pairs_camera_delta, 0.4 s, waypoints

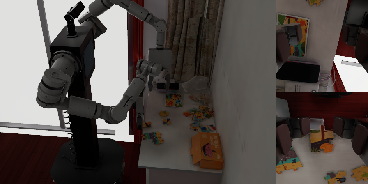R 14 213 1962, 0 82 57, 12 -56 82, 49. L 141 -21 2090, 0 92 39, -100 1 -3, 102. Camera 1284, 0 -83 -56

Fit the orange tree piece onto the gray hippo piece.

R: position x=+11 y=-20 z=-16 rotation rx=+0.0 ry=+1.3 rz=+0.8 grip=-1 | L: position x=+2 y=+0 z=-2 rotation rx=-0.1 ry=+0.2 rz=-0.1 grip=-1
